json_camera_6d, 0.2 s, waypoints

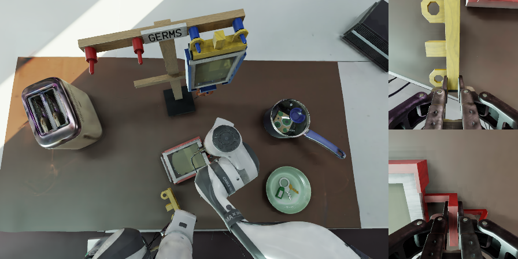R 75 76 739, -2 16 99, 92 -38 8, 12. L -55 345 639, -2 14 99, 90 -43 8, 18. Camera 763, 2 -15 -99
{"right": {"position": [0.075, 0.076, 0.739], "rotation": [-0.384, -0.912, 0.142, 0.923, -0.375, 0.083], "gripper": 0.012}, "left": {"position": [-0.055, 0.345, 0.639], "rotation": [-0.435, -0.893, 0.116, 0.900, -0.427, 0.083], "gripper": 0.018}}

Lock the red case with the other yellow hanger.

{"right": {"position": [0.075, 0.076, 0.739], "rotation": [-0.384, -0.912, 0.142, 0.923, -0.376, 0.083], "gripper": 0.000}, "left": {"position": [-0.051, 0.337, 0.643], "rotation": [-0.420, -0.896, 0.144, 0.907, -0.412, 0.081], "gripper": 0.000}}
